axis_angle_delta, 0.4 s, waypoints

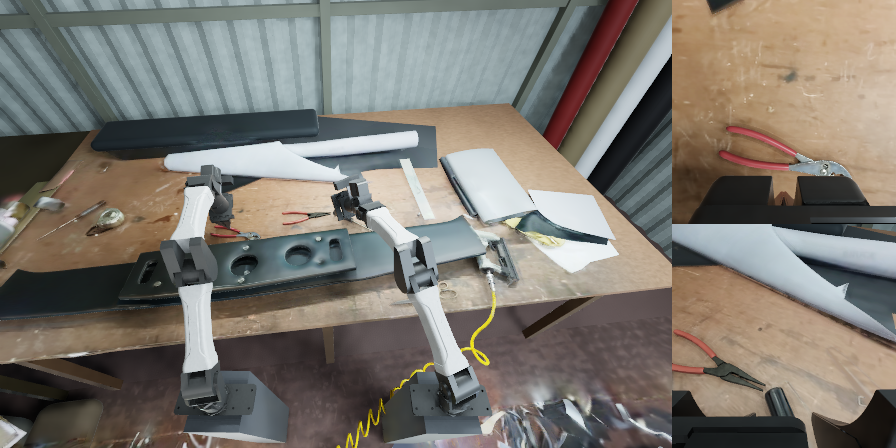R 630 -35 49, 71 43 -55, 52 -85 0, 58. L 528 383 78, 35 5 -94, 12 -99 0, 0. Camera -110 -13 872, 63 1 -77, 0 -100 0

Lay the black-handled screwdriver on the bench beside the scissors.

right position: -0.1 -0.3 -4.0; rotation: -0.39 0.74 0.55 3.1; gripper: 5.9
left position: 0.4 -0.1 -0.1; rotation: 0.09 -0.53 0.84 1.3
